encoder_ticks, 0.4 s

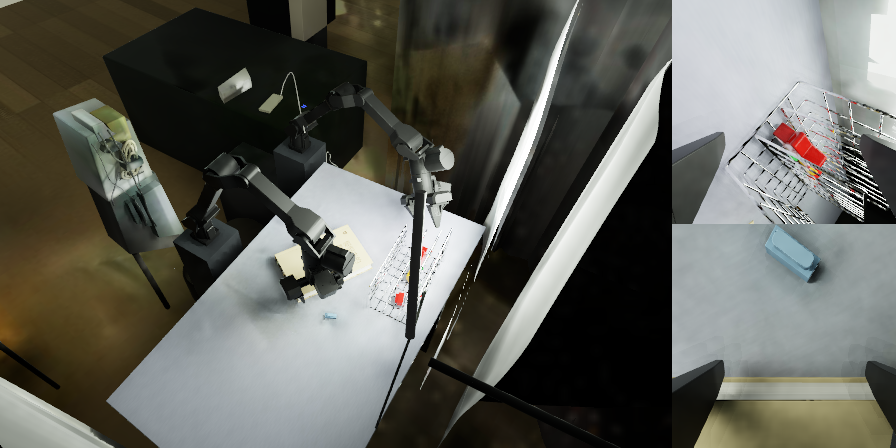R joints 2 121 90 -54 4 31, 417 -247 27, 9 -6 -99, -49 -87 1, 86. L joints -9 134 109 -25 25 -74, 577 91 78, 51 -50 -70, 63 -34 70, 86. Camera 787 -735 1033, -35 54 -76, 84 53 0
2067,3419,3069,1435,2088,2403,86,1951,3577,3287,1761,2329,1203,86

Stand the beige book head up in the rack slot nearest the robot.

2082,3365,2992,1448,2089,2465,86,1951,3577,3287,1761,2329,1203,85
